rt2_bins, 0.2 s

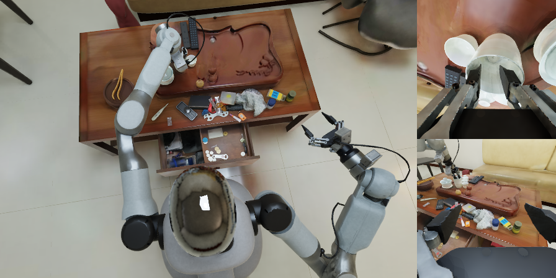R 297 -443 608, 89 38 -25, 40 -92 2, 92. L 771 30 393, 36 -9 -93, -27 94 -19, 28. Camera 71 -14 1398, 25 -4 -97, -14 -99 0

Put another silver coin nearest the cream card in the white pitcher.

0 128 128 128 128 128 128 0 124 129 139 128 129 128 179
